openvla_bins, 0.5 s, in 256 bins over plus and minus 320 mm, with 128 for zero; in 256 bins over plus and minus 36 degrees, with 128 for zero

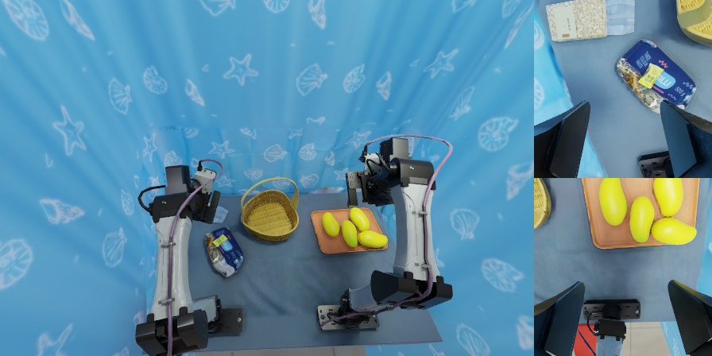R 312 80 697, -2 24 97, 100 -3 3, 87. L -220 113 725, 5 6 100, 96 28 -6, 70. Camera 893, 1 -66 -75

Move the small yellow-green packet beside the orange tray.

128 128 128 128 128 128 255 137 162 154 140 169 202 170
